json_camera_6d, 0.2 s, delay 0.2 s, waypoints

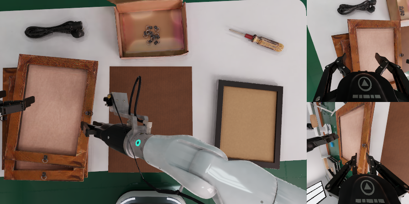R -195 70 723, -66 -10 74, 74 4 67, 35. L -415 -21 747, 28 -29 92, 96 17 -23, 103. Camera 856, 1 -7 -100
{"right": {"position": [-0.195, 0.070, 0.723], "rotation": [0.095, -0.994, -0.051, 0.744, 0.037, 0.667], "gripper": 0.035}, "left": {"position": [-0.415, -0.021, 0.747], "rotation": [0.093, -0.942, -0.322, 0.957, 0.175, -0.233], "gripper": 0.103}}

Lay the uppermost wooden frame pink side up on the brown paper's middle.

{"right": {"position": [-0.189, 0.071, 0.736], "rotation": [0.088, -0.996, -0.035, 0.760, 0.044, 0.649], "gripper": 0.034}, "left": {"position": [-0.416, -0.023, 0.753], "rotation": [0.074, -0.941, -0.331, 0.960, 0.157, -0.233], "gripper": 0.103}}
